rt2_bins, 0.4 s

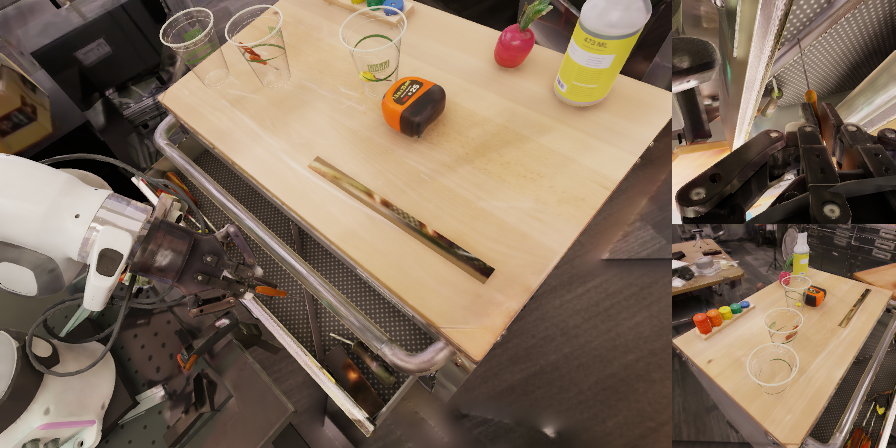R 297 -113 -24, 40 -62 -68, 92 23 32, 11. Camera 320 -372 451, 20 46 -86, 71 -68 -20

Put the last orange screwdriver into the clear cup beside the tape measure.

0 128 119 126 128 111 130 255
